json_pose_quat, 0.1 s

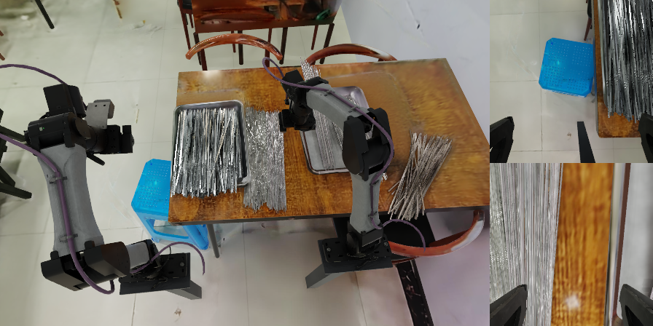R 412 -179 102, 16 2 -99, -2 -100 -2, 66. L 273 347 320, 48 -2 -88, -4 -100 0, 90. Camera -168 30 956, 48 -3 -88, -9 -100 -2
{"right": {"position": [0.412, -0.179, 0.102], "rotation": [0.010, -0.997, 0.013, -0.078], "gripper": 0.066}, "left": {"position": [0.273, 0.347, 0.320], "rotation": [0.006, 0.968, -0.018, 0.249], "gripper": 0.090}}

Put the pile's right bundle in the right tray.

{"right": {"position": [0.387, -0.161, 0.096], "rotation": [-0.004, -0.997, 0.041, -0.070]}}
